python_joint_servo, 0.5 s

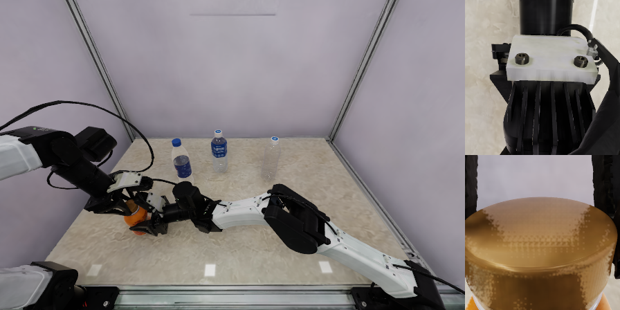R joints 68 161 123 32 -29 -4, 194 300 80, -12 99 -10, 99 12 0, 58. L joints -14 70 57 -70 17 66, 194 298 150, 4 -32 -95, -99 -15 0, 39. Camera -86 2 574, 76 0 -65, 0 -100 0
right.servo_j([1.191, 2.813, 2.139, 0.555, -0.504, -0.070])
right.gripper.move(0.058)
left.servo_j([-0.240, 1.216, 0.999, -1.222, 0.304, 1.152])
left.gripper.move(0.039)

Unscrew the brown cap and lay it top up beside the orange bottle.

right.servo_j([1.181, 2.810, 2.142, 0.534, -0.497, -0.066])
right.gripper.move(0.041)
left.servo_j([-0.254, 1.220, 0.992, -1.163, 0.278, 0.959])
left.gripper.move(0.054)
